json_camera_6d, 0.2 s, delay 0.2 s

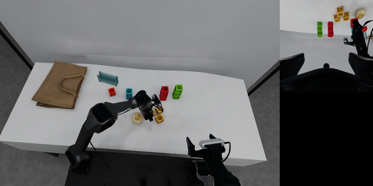R 268 205 764, -13 -50 86, -99 10 -9, 100. L 43 135 1068, 10 45 89, -46 -77 44, 44. Camera 1101, 2 -50 -86
{"right": {"position": [0.268, 0.205, 0.764], "rotation": [0.044, 0.862, 0.505, -0.990, 0.105, -0.093], "gripper": 0.100}, "left": {"position": [0.043, 0.135, 1.068], "rotation": [-0.884, 0.449, -0.132, -0.457, -0.771, 0.444], "gripper": 0.044}}

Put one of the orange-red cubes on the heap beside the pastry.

{"right": {"position": [0.268, 0.205, 0.764], "rotation": [0.044, 0.862, 0.505, -0.990, 0.105, -0.093], "gripper": 0.100}, "left": {"position": [0.070, 0.172, 1.089], "rotation": [-0.875, 0.467, -0.127, -0.472, -0.764, 0.440], "gripper": 0.028}}
